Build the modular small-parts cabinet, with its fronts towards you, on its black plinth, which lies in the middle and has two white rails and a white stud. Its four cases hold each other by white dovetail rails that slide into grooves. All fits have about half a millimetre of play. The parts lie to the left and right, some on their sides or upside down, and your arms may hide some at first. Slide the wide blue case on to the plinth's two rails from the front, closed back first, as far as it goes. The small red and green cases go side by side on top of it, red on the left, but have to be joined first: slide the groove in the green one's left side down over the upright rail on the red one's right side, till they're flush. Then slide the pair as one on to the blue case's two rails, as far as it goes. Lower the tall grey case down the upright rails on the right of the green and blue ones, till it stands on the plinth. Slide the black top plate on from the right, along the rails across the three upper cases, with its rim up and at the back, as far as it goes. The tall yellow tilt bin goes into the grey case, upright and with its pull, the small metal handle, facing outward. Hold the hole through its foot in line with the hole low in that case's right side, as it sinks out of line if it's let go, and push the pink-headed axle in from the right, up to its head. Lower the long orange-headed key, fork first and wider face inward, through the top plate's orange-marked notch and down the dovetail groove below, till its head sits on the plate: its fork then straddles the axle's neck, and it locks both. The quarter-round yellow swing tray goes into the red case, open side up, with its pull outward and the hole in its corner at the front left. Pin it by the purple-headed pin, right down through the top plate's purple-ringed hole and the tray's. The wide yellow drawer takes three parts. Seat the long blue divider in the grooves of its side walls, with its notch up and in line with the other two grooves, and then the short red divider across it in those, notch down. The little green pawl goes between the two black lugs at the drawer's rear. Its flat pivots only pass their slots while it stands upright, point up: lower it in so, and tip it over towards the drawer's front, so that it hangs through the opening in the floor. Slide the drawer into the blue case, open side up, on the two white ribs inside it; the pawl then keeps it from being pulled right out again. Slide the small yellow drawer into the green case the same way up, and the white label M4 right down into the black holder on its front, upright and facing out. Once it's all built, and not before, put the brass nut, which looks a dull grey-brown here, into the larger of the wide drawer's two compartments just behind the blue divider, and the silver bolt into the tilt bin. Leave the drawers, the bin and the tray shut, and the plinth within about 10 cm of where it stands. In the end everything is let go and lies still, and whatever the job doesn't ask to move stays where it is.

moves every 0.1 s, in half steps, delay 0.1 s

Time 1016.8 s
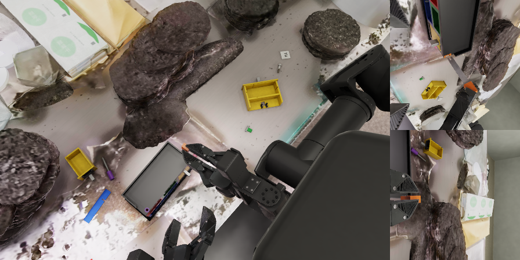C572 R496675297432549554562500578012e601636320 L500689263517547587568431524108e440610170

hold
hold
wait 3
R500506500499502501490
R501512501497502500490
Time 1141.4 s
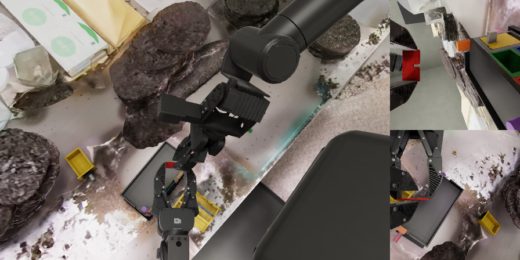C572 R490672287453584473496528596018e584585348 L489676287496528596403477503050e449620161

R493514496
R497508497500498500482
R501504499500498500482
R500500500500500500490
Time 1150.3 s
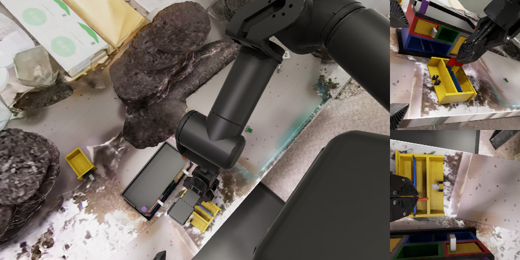C572 R499720269485597479420500560003e545604333 L488717236499548588562569463108e458615144

R497510500
R497508503
R500504503
R503504503
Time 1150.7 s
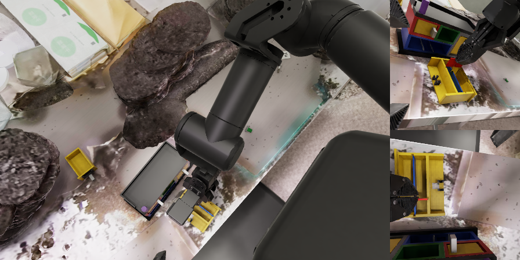C572 R498721270485597480420500560003e545605332 L488717236499548588562569463108e458615144

Re509506503
hold
hold
R499502499
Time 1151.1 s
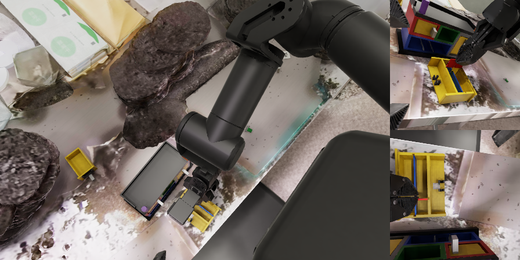C572 R499721270485597480420500560003e546606332 L488717236499548588562569463108e458615144

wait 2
R497502500
R499502501
R501502501
hold
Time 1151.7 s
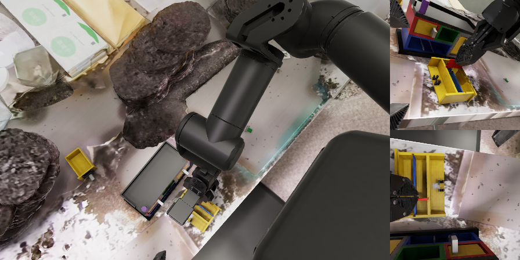C572 R498722270485597480420500560003e546606332 L488717236499548588562569463108e458615144

R500502503
R500504500e510510501
R500504500e510512501
R501506499
R500508500
R501506501
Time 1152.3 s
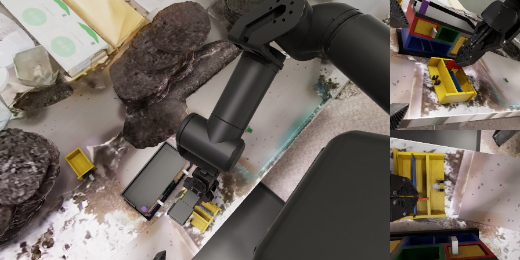C572 R499723270485597480420500560003e547608332 L488717236499548588562569463108e458615144

hold
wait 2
R500508500500500500508
R500512500
R501516501
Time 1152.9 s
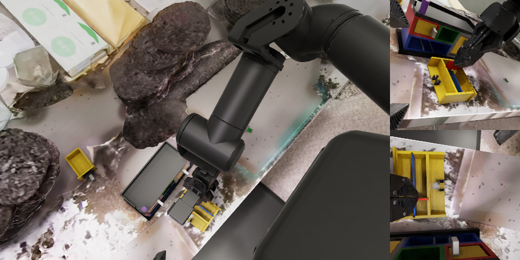C572 R498724270485597480420500560003e547609332 L488717236499548588562569463108e458615144

R500516500
R501512501
R501506499
R501504499
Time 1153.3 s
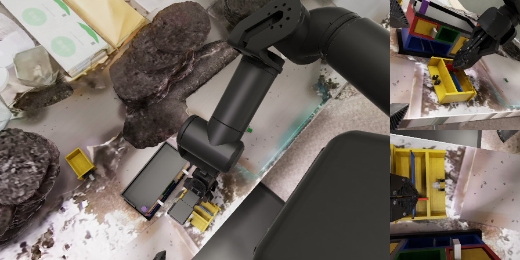C572 R498726270485597480420500560003e547610331 L488717236499548588562569463108e458615144

R500506500
R500506500
R501506501
R500508500
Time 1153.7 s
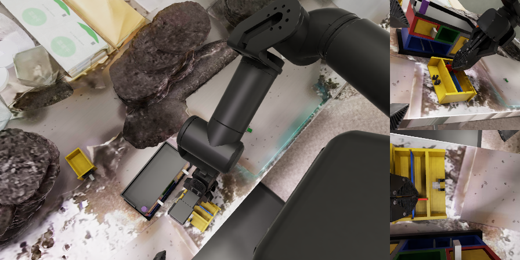C572 R498727270485597480420500560003e547611331 L488717236499548588562569463108e458615144

R500510500e508514497
R501510499e510514498
R501510499
R500506500
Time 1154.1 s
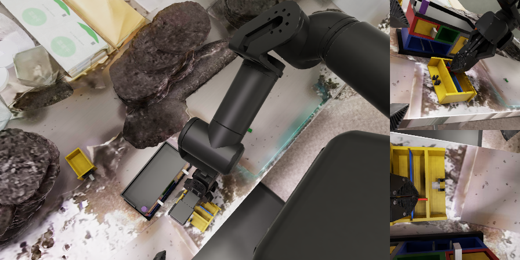C572 R499729270485597480420500560003e548612330 L488717236499548588562569463108e458615144

hold
hold
hold
R499502501500500500514
R499502501500500500508
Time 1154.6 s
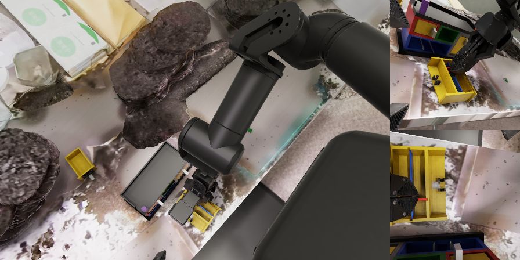C572 R499729270485597479420501560005e548612330 L488717236499548588562569463108e458615144

R500502503500500500505
R499502504
R499502504
R499502504
R502488507
R504474510
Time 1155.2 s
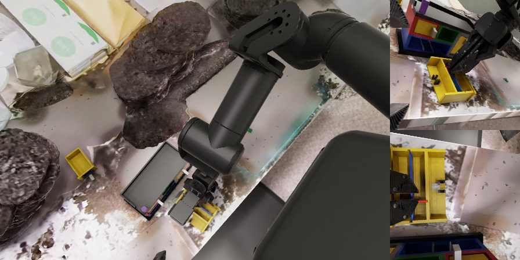C572 R499729270486597479420501560010e548612331 L488717236499548588562569463108e458615144

R503462511501500501515
R502454510500500503515
R499464507499500501536
R496476507500500500529
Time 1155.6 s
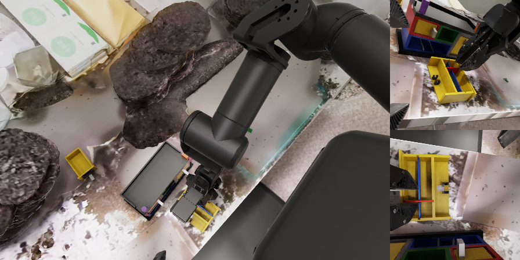C572 R500722271485597479420501560030e550608333 L488717236499548588562569463108e458615144

R497488503500500500519
R497494500501500501507
R499496499
R499496499
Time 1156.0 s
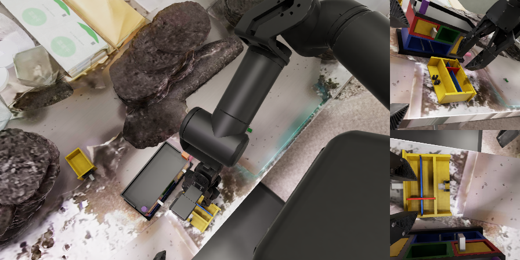C572 R500721272485597480420500560049e550607334 L488717236499548588562569463108e458615144

R500496497
R499496499
R499498499
hold
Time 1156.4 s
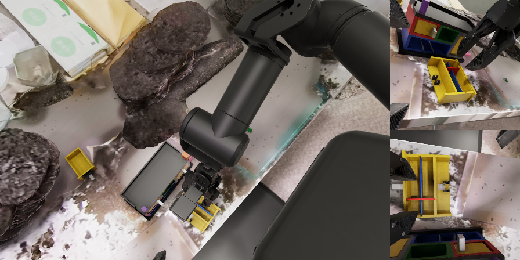C572 R500721272485597480420500560049e550606334 L488717236499548588562569463108e458615144

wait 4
R499482499503484503511 L497486506503500494476
R500466500507468504511 L496472513504500487476
R504460507510462504508 L490466516504500484460
R509462514511462503500 L492464517505500483468
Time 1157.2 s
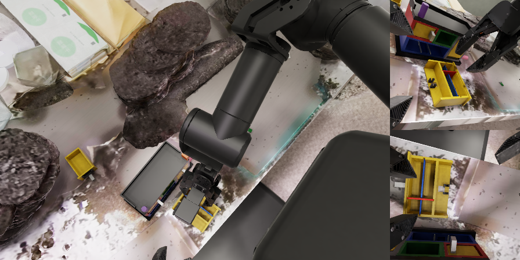C572 R500715272486597481410496544059e547600335 L488713238502546589568565465081e457612144

R519470527511462503500 L490458521505500480470
R525476535510460504500 L490450524505500474482
R538488553510466501500 L488444527507500473490
R545496563508470500500 L486444526507500476500
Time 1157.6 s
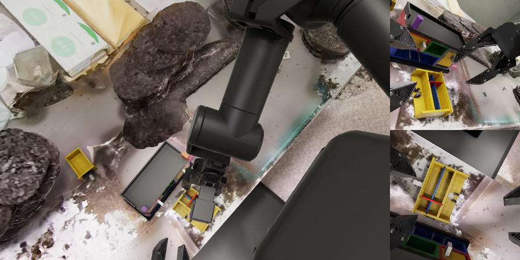C572 R504710278489598484402492518059e546589337 L486704242510541591579552467051e455608144

R543500559507476498500 L489452523505500480500
R543502559507478498500 L490454521504500479500
R546500561507474501500 L492450523504500476500
R546500559507478501500 L490452521507502479500
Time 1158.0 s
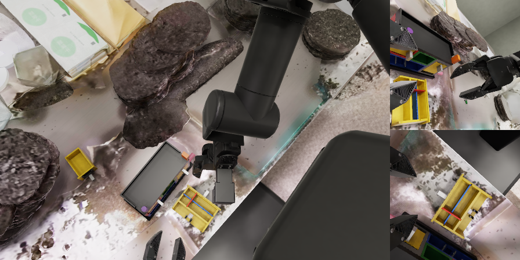C572 R512710289490599486401490498059e550580340 L484694247516536592587539469051e453605143

R546500559507478498500 L490452521507502479500
R548502560507474498500 L488454521502502477500
R545502560507476498500 L489456520503502480500
R545500563507478498500 L492452523504502479500
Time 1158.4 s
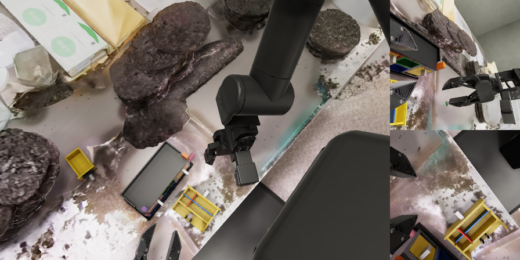C572 R521710299492599488403490479059e554572341 L482684252523530593592525469051e452602143

R545500566507476498500 L492450523502502475500
R542500563507478498500 L492452523504502479500
R542500563506476500500 L493452521504502479500
R543500564506474500500e528482508 L493448521502504475500
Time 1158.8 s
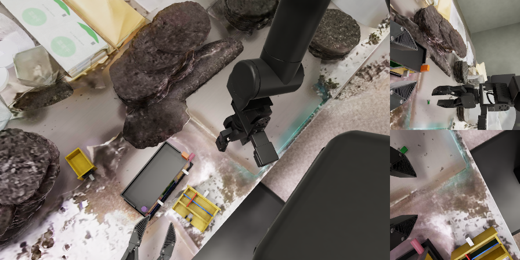C572 R529710310494599490408490461059e557567342 L481675256529524593594509468051e452601143

R542500563507478498500e534488511 L492450520502504477500
R542502560507478498500 L496472513504500490500
R545502560507474498500 L501492504
R542500557506478497500e537494511
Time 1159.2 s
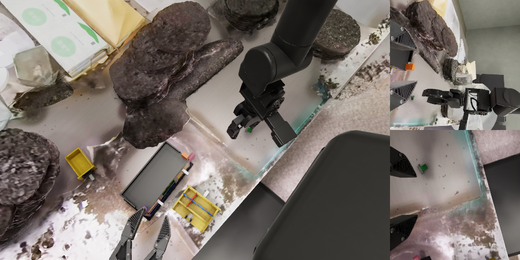C572 R537711321495600493418492444059e561564343 L480668259532519593595500468051e451599143

R538514553506472497500e537512514
R532530550506468500500
R525550529506468497500
R517558511504472496500e492556506
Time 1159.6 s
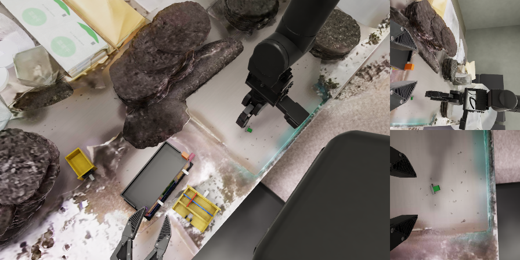C572 R543716331497600497432496427059e564568344 L480669259532519593595500468051e451600143

R508554500503476497500e506556508
R506544500501484499500
R503534497501486499500
R503526497501488499500e511532505
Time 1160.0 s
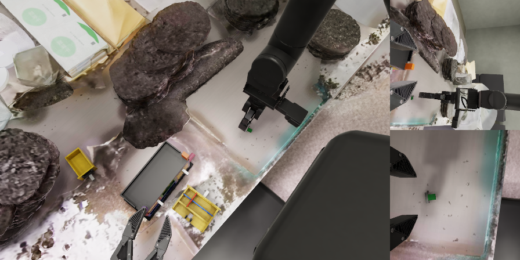C572 R544725331499600499444498417059e563576345 L480669259532519593595500467051e451600143

R501522499501490499500e526532508
R501520499500494500500
R499516499500494500500
R503516500501494499500
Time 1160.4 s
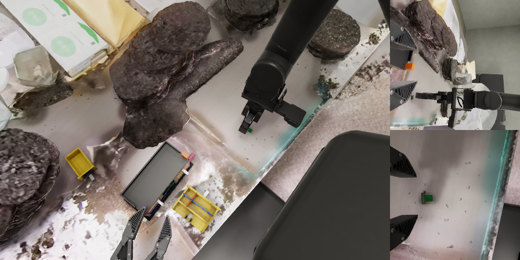C572 R544728331499600499449499414059e565581345 L480669259532519593595500467051e451600143

R500516500501494499500e523526505
R500514500500494500500e530526507
R499508499
hold
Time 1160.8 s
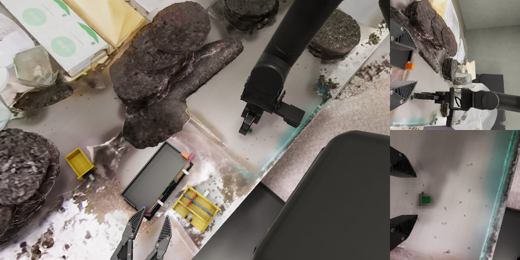C572 R544731331500600500452500412059e567584346 L480669259532519593595500467051e451600143

hold
hold
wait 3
R501508501501502499481
R500514500500504500481
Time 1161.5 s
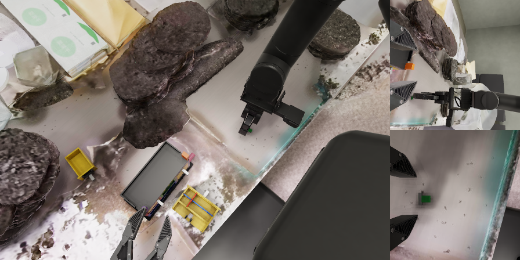C572 R544731331500600500452500412055e567585346 L480669259532519593595500467051e451600143

R499516499500502500486
R499516499500502500495
R497516500e516522501
R499516499e518522501
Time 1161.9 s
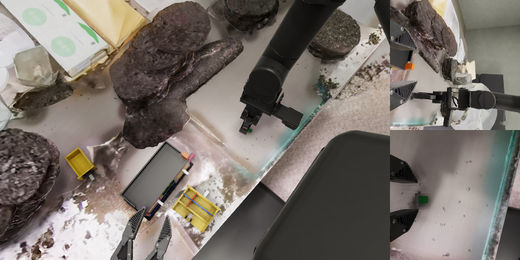C572 R544734331500600500451500413042e567588346 L480669259532519593595500467051e451600143

R500514500
R499508499500502500460
R500502500500500500460
R499500499500500500469
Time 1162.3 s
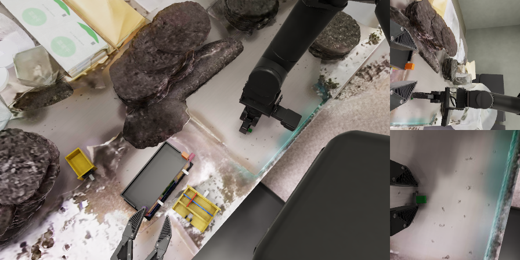C572 R544736330500600500450500413021e569590346 L480669259532519593595500467051e451600144

R501500501500500500480
R501500501500500500480
R501500501500500500480
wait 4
R493482496499506499490 L509506528
R484464488496512499490 L519510555
R476458485493514502490 L522504566
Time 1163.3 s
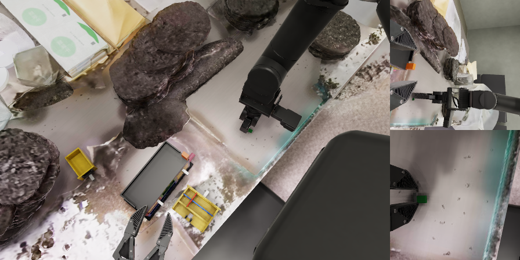C572 R543733329501600498446499416021e570589346 L482671264532520593595500468051e451603146

R466460481492518503490 L519504566
R461460477490522502490 L521506568
R460462475490522502490 L521506565
R457458472490524502490 L511500538
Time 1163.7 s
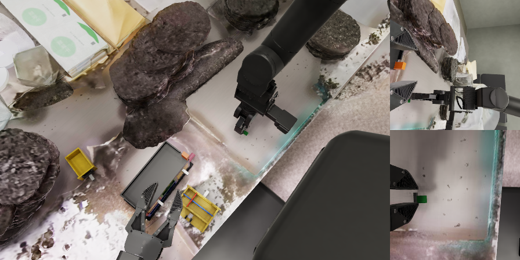C572 R537726325500600491434493425021e572584347 L487673277532519593594500467051e450611151

R453452465487528502490 L499498513
R463464475490520502490 L494498503
R463466478490520502490 L496498501
R458458468489526500490 L496498501
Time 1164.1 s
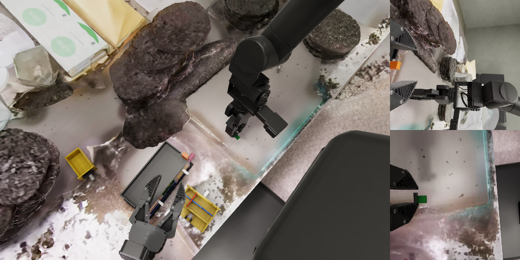C572 R530718319498599483421488440021e574582347 L487673278532519593594500467051e450613153

R463464475490518502490 L496498501
R463464475490520502490 L496498501
R459456471487528499490 L496498501
R464464477492520500490 L496498501
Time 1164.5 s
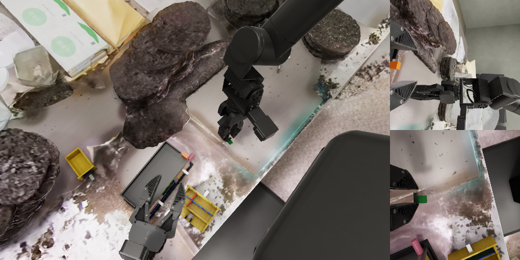C572 R523710313495597476412484456021e576580347 L487673278532519593595500467051e450613153

R463464478492520500490
R458456468486526497490
R464464477490518499490
R464464477491518497490
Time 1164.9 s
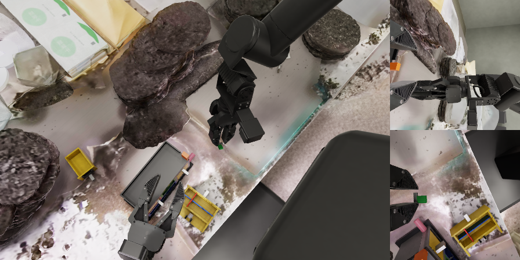C572 R516704308492595470406483471021e577579348 L487673278532519593595500467051e450613153

R458456468487526496490
R463462475490518499490
R466464475489518497490
R458456468484526493490
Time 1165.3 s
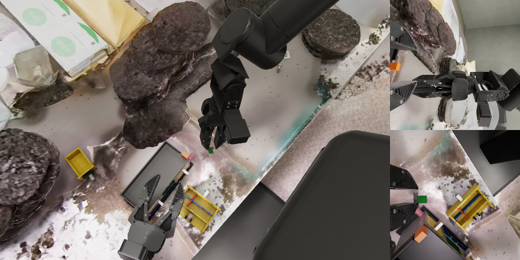C572 R510697303490592463402485489021e577578348 L487673278532519593595500467051e450613153

R466464475490518496490e487488499
R466464475490516496490e486486497
R461456468484524493490
R467466476490516496490
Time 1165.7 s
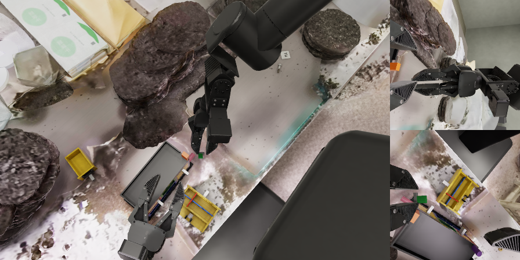C572 R502689297487589456401489508021e575576347 L487673278532519593595500467051e450613153

R470468476490514496490
R468464472489520495490
R467464474490518496490
R480478483494508497490
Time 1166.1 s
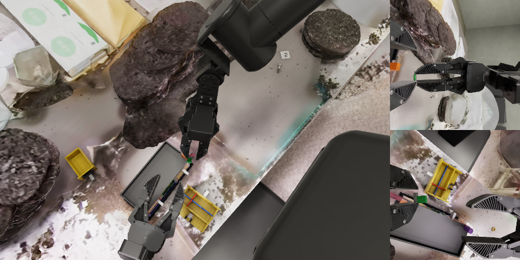C572 R497683293485586451402495521021e574575347 L487673278532519593595500467051e450613153

R483482486496506499490
R483480486494510497490
R481480485493508499490
R484482488496506499490
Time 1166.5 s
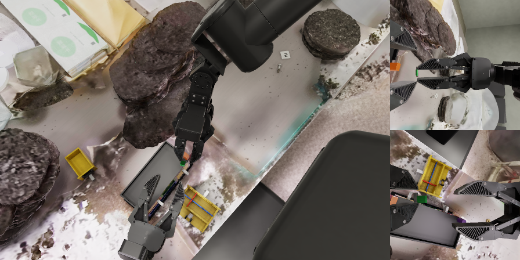C572 R494679291483584449404497527021e573575347 L487673278532519593595500467051e450613153

R487486490497506500490
R490488490497504500490
R490488490496504499490
R490488490496506499490
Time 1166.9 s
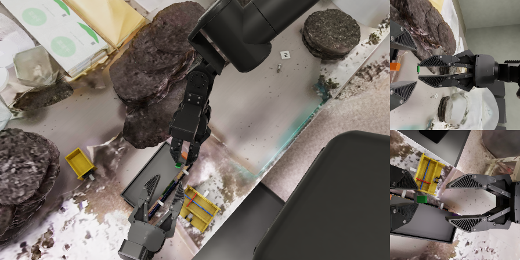C572 R492677289482583447405499531021e572575347 L487673278532519593595500467051e450613153

R490490493
R494494494
R497496494
R499498496
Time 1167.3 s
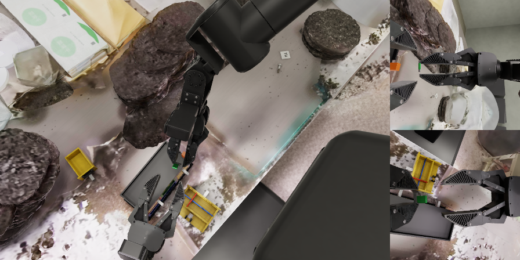C572 R490676289481582447406500533021e572574347 L487673278532519593595500467051e450613153

R500498497
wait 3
L504502507500500500475
L506506514500500500475
L507504518501500499482
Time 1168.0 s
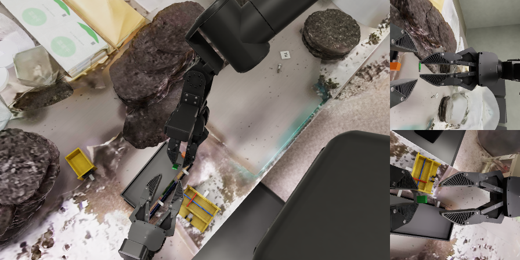C572 R490676288481582447406500533021e572574347 L488673279532519593594500467032e450614153

L503504517500500500494
L503504514
L504502515
L504504515
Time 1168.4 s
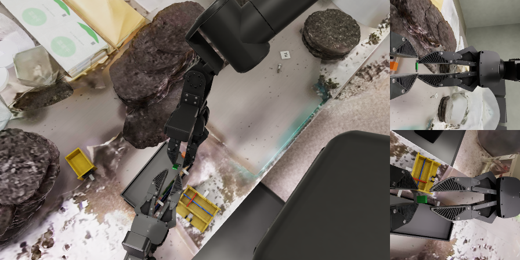C572 R490676288481582447406500533021e572574347 L489674282532519593594500467027e450616155

L503504514
L500502508501500499474
L500500503501500499474
L501500501501498501483
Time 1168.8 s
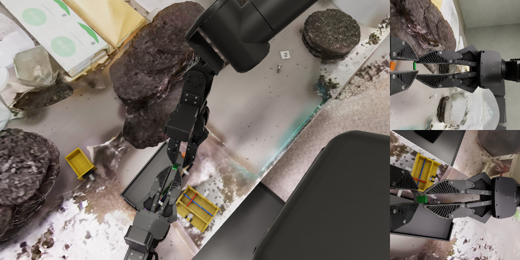C572 R490676288481582447406499533021e572574347 L489674284533518593594500467011e451618156

L500500503501498501490
L500500500500500500490
L500500500499500499490
hold
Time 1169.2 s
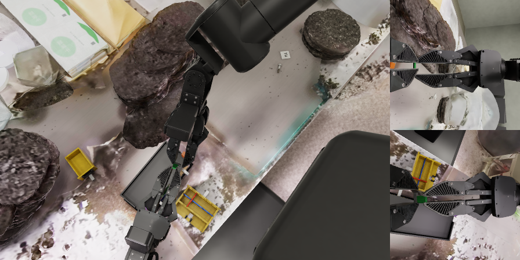C572 R490676288481582447406499533021e572574347 L489674284532518593594500467011e451618156

hold
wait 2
R500500500500500500516
R500500500500500500516
R500500500500500500513
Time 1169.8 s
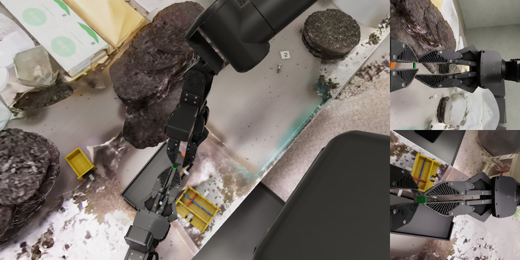C572 R490676288481582447406499533030e572574347 L489675284532519593595500467011e451618156

R500500500500500500506
hold
hold
hold
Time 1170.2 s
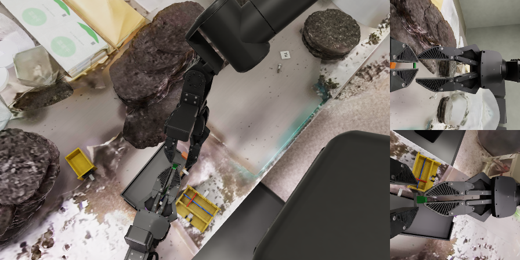C572 R490676288481582447406499533036e572574347 L489675284532519593595500467011e451618156

hold
R501494501
R503488506
R503476517
R505468524
R502478516
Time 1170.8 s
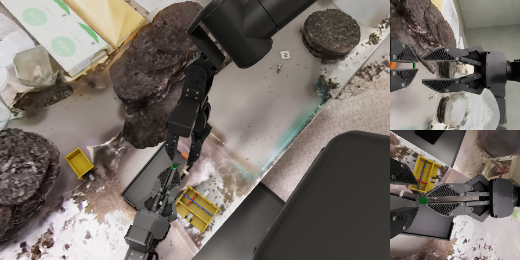C572 R491672291481582447406500533036e574573347 L489675284532519593595500467011e451618156

R500492506
hold
hold
hold
R501502501500502500525 L504528484487504507490
